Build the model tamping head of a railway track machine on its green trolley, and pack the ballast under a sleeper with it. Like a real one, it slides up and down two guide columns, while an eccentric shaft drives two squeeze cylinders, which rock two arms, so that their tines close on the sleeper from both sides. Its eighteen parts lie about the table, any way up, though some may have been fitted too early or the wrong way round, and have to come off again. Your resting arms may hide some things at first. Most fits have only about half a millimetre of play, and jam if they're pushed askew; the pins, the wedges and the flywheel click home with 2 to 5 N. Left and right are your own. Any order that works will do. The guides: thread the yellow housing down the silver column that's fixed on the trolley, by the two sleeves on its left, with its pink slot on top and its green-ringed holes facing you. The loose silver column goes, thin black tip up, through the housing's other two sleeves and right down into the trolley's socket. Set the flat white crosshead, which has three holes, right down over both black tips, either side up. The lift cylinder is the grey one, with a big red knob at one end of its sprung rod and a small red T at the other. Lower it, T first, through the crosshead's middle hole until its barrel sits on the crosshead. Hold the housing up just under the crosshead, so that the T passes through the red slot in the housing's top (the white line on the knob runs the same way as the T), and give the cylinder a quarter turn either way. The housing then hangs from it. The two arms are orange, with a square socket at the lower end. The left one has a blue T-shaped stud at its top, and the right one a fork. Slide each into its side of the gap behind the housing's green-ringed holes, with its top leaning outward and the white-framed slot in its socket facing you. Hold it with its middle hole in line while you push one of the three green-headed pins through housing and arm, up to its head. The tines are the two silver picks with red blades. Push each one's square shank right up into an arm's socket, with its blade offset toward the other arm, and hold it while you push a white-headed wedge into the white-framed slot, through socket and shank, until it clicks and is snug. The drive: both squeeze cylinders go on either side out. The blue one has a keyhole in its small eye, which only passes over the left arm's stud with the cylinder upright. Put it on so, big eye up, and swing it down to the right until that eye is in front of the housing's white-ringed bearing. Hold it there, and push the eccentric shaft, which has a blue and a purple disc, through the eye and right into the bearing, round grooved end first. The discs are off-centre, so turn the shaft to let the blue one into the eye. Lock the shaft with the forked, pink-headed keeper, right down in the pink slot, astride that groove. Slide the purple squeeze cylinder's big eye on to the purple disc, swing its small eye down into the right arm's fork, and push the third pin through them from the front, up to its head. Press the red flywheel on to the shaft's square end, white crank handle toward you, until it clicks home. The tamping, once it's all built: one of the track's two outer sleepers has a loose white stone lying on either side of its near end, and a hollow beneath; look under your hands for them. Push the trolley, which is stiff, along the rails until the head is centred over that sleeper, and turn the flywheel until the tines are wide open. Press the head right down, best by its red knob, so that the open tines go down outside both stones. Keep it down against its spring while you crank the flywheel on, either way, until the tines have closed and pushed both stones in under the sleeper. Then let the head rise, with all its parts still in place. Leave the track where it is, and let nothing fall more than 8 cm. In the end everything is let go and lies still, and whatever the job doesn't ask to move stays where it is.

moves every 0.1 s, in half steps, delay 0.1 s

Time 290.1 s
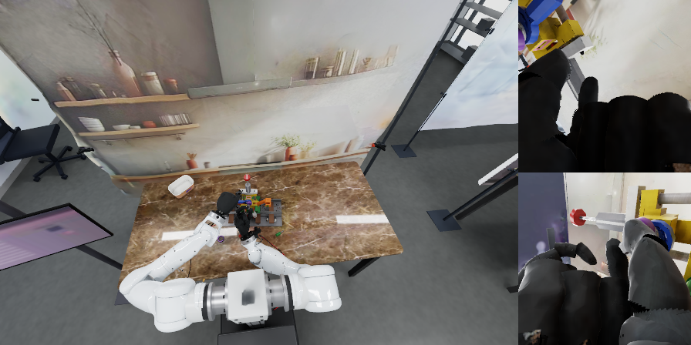C552 R480750394527488595559580493009e549757307 L466731398541570558514432572024e377731296

R498502502501500538494
R498502502501500538494
R498502502501500538494
R498502502500500522494
R498502502499500506494
